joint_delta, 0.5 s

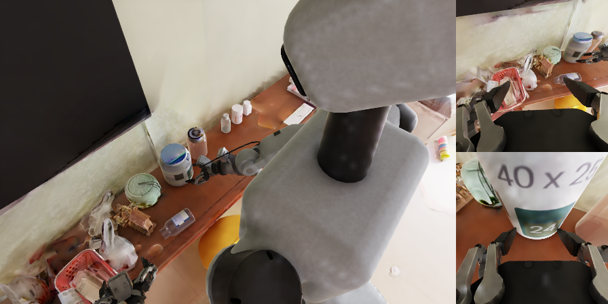R joints -40 49 -42 89 52 -2 22, 494 -54 25, 71 39 -58, 48 -88 -1, 84. L joints 119 -73 -71 -134 -24 27 34, 293 343 249, 78 -19 -59, -24 -97 0, 100. Camera -14 269 995, 39 -44 -81, -75 -66 0

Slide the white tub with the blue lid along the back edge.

R509508503488504494495499
